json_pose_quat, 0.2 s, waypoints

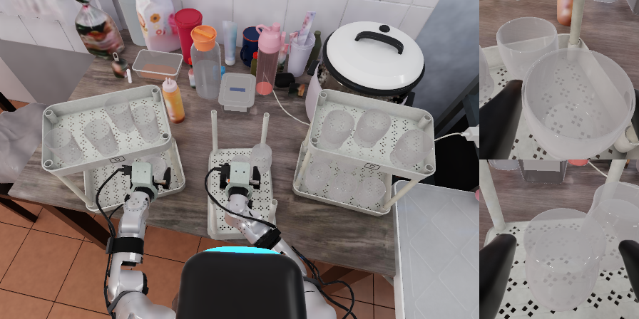R 431 -11 123, 94 -8 -34, -9 -100 0, 71. L 433 242 102, 92 -6 -39, -7 -100 0, 68. Camera -4 6 907, 51 -1 -86, 1 -100 2
{"right": {"position": [0.431, -0.011, 0.123], "rotation": [0.026, 0.817, -0.034, 0.575], "gripper": 0.071}, "left": {"position": [0.433, 0.242, 0.102], "rotation": [0.019, 0.834, -0.027, 0.551], "gripper": 0.068}}

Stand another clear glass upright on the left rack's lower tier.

{"right": {"position": [0.445, -0.010, 0.109], "rotation": [0.025, 0.814, -0.032, 0.580], "gripper": 0.072}, "left": {"position": [0.438, 0.238, 0.075], "rotation": [0.021, 0.837, -0.032, 0.546], "gripper": 0.055}}
